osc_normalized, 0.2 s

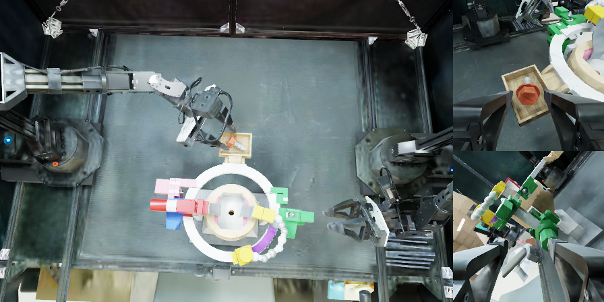R -177 -248 168, 3 100 -1, 62 -2 -78, 45. L -1 -4 215, -37 -75 -54, -91 42 4, 38. Camera -254 -10 1008, 27 1 -96, 4 -100 0

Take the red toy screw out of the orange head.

[0.000, 0.000, 0.000, 0.000, 0.000, 0.000, -0.51, 0.024, 0.049, 0.037, 0.000, 0.000, 0.000, -0.31]
